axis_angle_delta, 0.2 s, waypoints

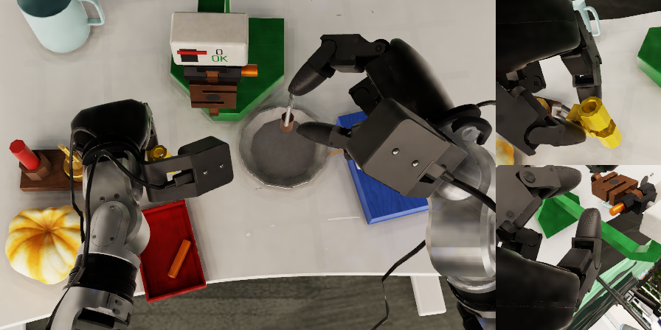R 290 -37 277, 18 82 -55, 94 1 33, 25, tips 3 67 130, 2 100 126, -44 44 62. L 357 130 49, -2 0 -100, -98 17 2, 17, tips 17 -70 128, 17 -90 131, -33 -36 59. Camera 65 55 777, 34 -6 -94, -18 -98 0

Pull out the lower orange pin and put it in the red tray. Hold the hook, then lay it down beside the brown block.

right position: 2.1 -0.5 2.3; rotation: 0.51 0.11 -0.86 11.3; gripper: 3.3; thumb: 0.0 -0.1 0.0; index: 0.0 0.1 0.0
left position: 0.1 -0.3 -2.5; rotation: 0.65 -0.21 -0.73 1.3; gripper: 0.0; index: 0.0 0.0 0.0
